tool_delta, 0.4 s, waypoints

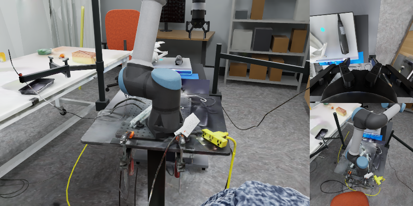R 251 257 1610, 0 100 -10, 99 -1 -16, 72. Camera 534, 0 39 92, 100 0 0

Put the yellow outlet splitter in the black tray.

R403586428499497510501
